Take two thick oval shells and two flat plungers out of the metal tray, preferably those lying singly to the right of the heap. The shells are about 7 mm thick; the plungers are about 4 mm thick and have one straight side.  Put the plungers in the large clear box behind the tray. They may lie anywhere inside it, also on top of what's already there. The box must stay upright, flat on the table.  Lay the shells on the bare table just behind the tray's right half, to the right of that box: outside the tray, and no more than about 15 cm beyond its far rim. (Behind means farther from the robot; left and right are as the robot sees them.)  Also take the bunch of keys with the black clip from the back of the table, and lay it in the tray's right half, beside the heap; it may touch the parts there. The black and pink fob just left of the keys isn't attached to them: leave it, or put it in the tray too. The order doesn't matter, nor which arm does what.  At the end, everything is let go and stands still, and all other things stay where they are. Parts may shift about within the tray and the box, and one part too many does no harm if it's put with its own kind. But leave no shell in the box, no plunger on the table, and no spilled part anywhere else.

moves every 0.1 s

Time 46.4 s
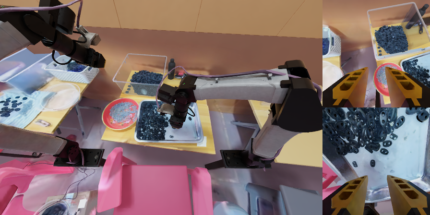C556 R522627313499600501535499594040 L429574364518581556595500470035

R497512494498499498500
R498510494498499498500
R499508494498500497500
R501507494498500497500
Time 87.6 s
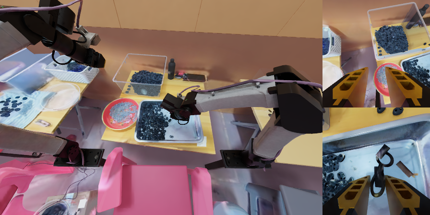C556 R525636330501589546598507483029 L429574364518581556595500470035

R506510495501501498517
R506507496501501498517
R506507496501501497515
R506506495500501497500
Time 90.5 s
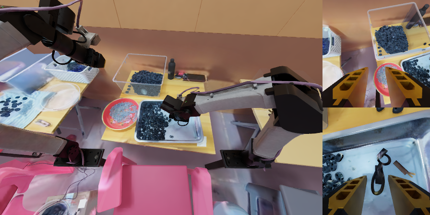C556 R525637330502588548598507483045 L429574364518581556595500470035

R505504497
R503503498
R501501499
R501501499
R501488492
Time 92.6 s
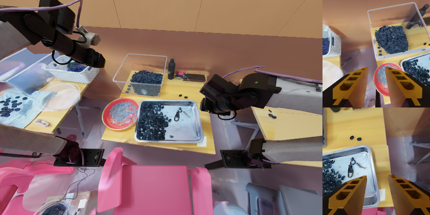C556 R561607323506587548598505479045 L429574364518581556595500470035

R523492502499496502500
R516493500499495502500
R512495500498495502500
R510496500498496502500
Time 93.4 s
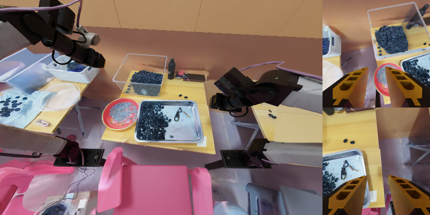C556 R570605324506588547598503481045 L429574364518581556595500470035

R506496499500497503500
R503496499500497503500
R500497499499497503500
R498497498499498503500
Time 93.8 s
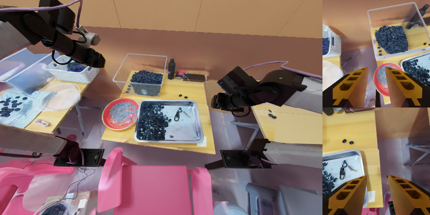C556 R572605325506588547598503481045 L429574364518581556595500470035

R498497498500498503500
R498497499500498503500
R498497499500498504500
R498497499500498504500
R498496499500498504500
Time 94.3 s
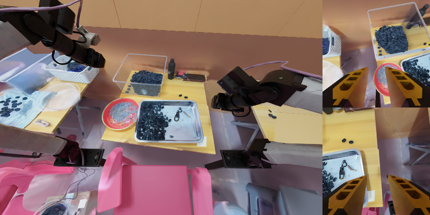C556 R572605324506588547598503482045 L429574364518581556595500470035

R498496499500498503500
R498496499501498503500
R498496499501499503500
R498496500501499503500
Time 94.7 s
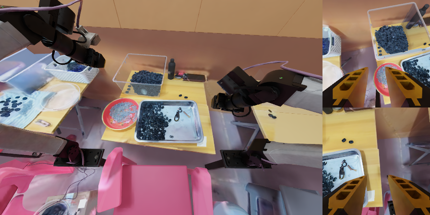C556 R572605324506588546598503482045 L429574364518581556595500470035

R498496500501499504500
R498496500501499504500
R498496499501499503500
R497496500501499503500
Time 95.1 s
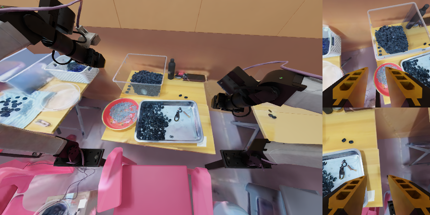C556 R572605324506588546598503482045 L429574364518581556595500470035

R498496500501499504500
R498496500501499504500
R498496500501499503500
R498496500501499503500
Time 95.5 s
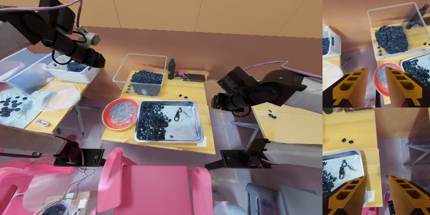C556 R572605324506588546598503482045 L429574364518581556595500470035

R498496499501499503500
R498496500501499504500
R498496500501499504500
R498496500501499503500
R497496499501499503500
R498496499501499504500
R498496500501499504500
R498496500501499503500
R498496500501499503500
R498496500501499503500
R498496500501499504500
R498496500501499503500
R497496500501499503500
R498496500501499504500
R498496500501499503500
done
